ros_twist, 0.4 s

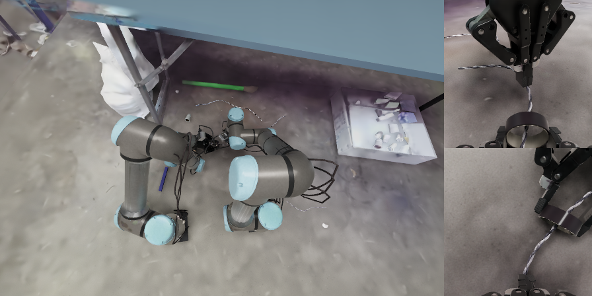R 460 -138 39, 0 0 -100, 85 53 0, 2. L 455 -51 23, 3 -82 -57, -100 -4 0, 44. Camera -12 22 1068, 39 -9 -92, -12 -99 5

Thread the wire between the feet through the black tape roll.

right_twist: {linear: {x: -0.005, y: 0.029, z: -0.004}, angular: {x: 0.00, y: 0.00, z: -0.21}}
right_gripper: {position: 0.000}
left_twist: {linear: {x: 0.000, y: 0.000, z: 0.000}, angular: {x: 0.00, y: 0.00, z: 0.00}}
left_gripper: {position: 0.005}
